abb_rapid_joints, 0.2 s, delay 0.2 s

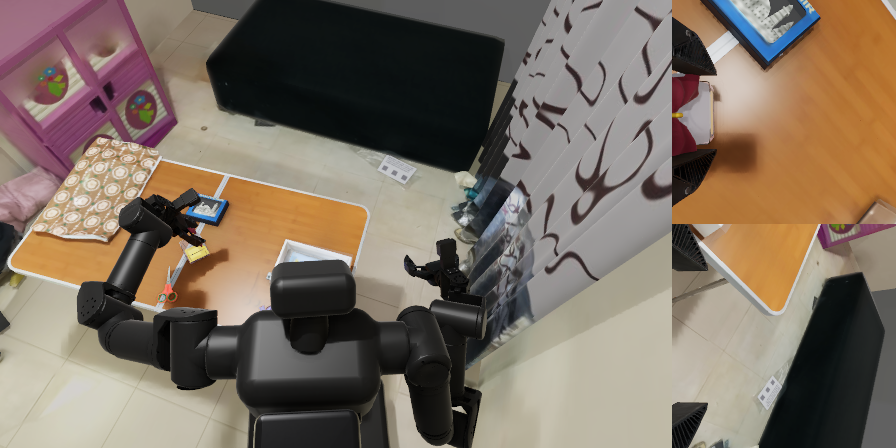R joints 25 -11 -32 -156 -2 71 41, 374 -336 201, 79 19 -58, 25 -97 2, 108. L joints -33 58 -30 -87 -3 39 -73, 491 410 101, 18 -31 -93, -86 -51 0, 68. Camera -190 -34 1293, 52 -2 -85, -1 -100 2
T_ROB_R: MoveAbsJ [25.1,-11.4,-31.6,-155.6,-2.4,71.0,41.3], vmax, fine, tool0;
T_ROB_R: g_MoveTo 108.0;
T_ROB_L: MoveAbsJ [-32.7,57.6,-29.5,-87.0,-3.0,39.3,-73.5], vmax, fine, tool0;
T_ROB_L: g_MoveTo 68.0;

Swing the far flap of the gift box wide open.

T_ROB_L: MoveAbsJ [-22.5,59.7,-18.3,-82.4,8.2,26.0,-69.5], vmax, fine, tool0;
T_ROB_L: g_MoveTo 59.6;
